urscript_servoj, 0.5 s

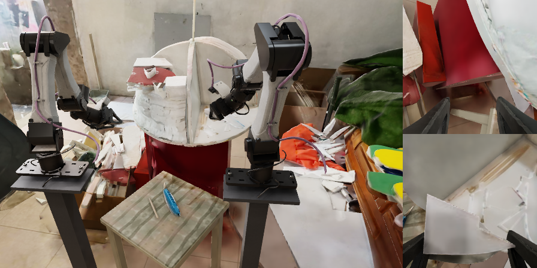R joints 12 78 32 -5 -21 -29, 303 -183 675, 50 48 -72, 74 -67 6, 70. L joints 8 120 38 31 38 -7, 388 260 565, 58 -54 -61, -19 -82 55, 44. Camera -647 -187 1158, 85 6 -52, 7 -100 0
servoj([0.2172, 1.3584, 0.5588, -0.0906, -0.3702, -0.5139]) # right
rq_move(55) # right
servoj([0.1379, 2.0930, 0.6711, 0.5336, 0.6616, -0.1172]) # left
rq_move(130) # left

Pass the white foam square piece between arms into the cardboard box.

servoj([0.4022, 1.1584, 0.4763, -0.1786, -0.3379, -0.4300]) # right
rq_move(170) # right
servoj([0.1400, 1.8571, 0.5914, 0.1405, 0.8910, 0.0016]) # left
rq_move(100) # left
